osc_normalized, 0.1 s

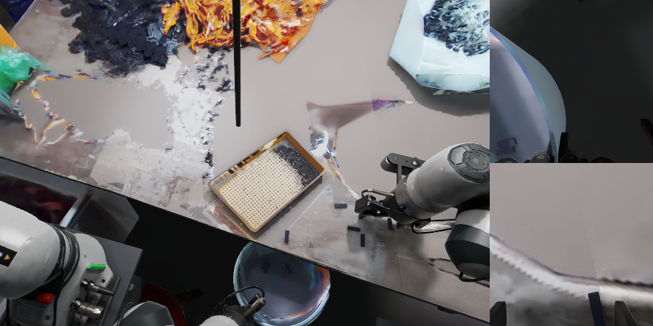R 293 -256 9, -2 6 -100, 3 -100 -6, 89. L 17 -11 -54, 29 -18 -94, -81 49 -34, 5. Camera 0 3 851, 38 10 -92, 27 -96 1

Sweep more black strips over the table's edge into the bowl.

[0.000, 0.000, 0.000, 0.000, 0.000, 0.000, -1.00, 0.000, 0.000, 0.000, 0.000, 0.000, 0.000, 1.00]
